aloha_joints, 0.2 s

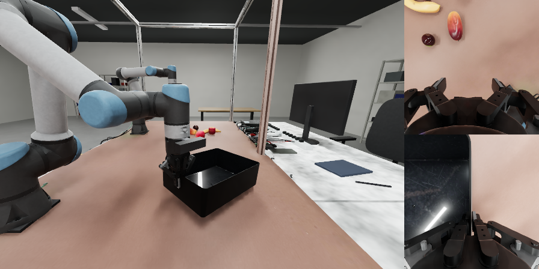R joints -192 -79 114 -124 -90 35, 516 -506 114, 0 0 -100, -74 -67 0, 4. L joints -203 -116 115 -89 -89 18, 334 537 310, 0 2 -100, -66 -75 -1, 85. Camera 585 -968 400, 1 96 -26, 100 -1 1
[-3.544, -2.020, 2.014, -1.553, -1.553, 0.314, 1.00, -3.356, -1.383, 1.991, -2.172, -1.573, 0.619, 0.05]

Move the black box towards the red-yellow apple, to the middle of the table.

[-3.539, -2.004, 2.010, -1.565, -1.553, 0.319, 1.00, -3.200, -1.377, 1.954, -2.147, -1.572, 0.774, 0.00]
